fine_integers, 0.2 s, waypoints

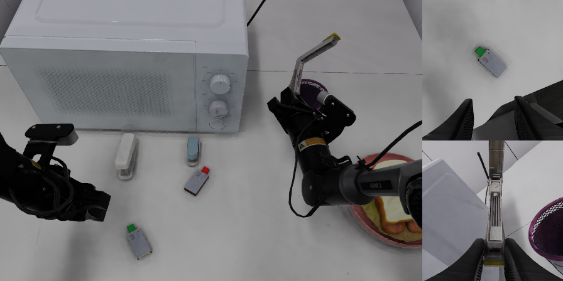R 496 -165 146, 98 12 -13, 0 -76 -65, 18. L 233 189 164, 9 -35 -93, -20 -92 33, 35. Camera 5 6 708, 56 -1 -83, 1 -100 2
49561,-16474,14598,-19423,5972,-16223,1791,23333,18855,16424,27735,-2533,1749,3534

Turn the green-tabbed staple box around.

53439,-17666,15770,-16248,10393,-15679,528,22737,22568,15888,28746,-7466,4560,3620
